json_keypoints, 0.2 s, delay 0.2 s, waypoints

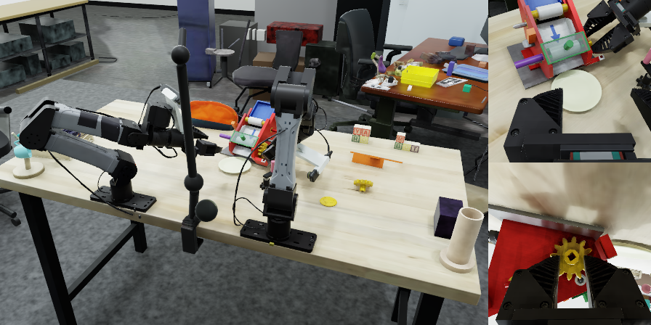R 378 -93 46, 30 68 -67, -95 19 -23, 31. L 227 50 134, 75 -59 -31, -62 -79 1, 92. Camera -879 -484 740, 81 31 -49, 36 -93 0
{"right": {"points": [342.8, -174.3, 126.6, 402.7, -97.6, 51.9, 354.1, -87.9, 40.3]}, "left": {"points": [136.9, 120.1, 171.2, 192.0, 5.3, 134.6, 261.4, 93.9, 133.9]}}

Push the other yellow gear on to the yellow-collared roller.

{"right": {"points": [332.7, -190.7, 157.3, 394.8, -114.6, 83.9, 346.3, -104.6, 71.0]}, "left": {"points": [137.3, 120.6, 171.3, 191.7, 5.2, 134.8, 261.8, 94.3, 133.5]}}
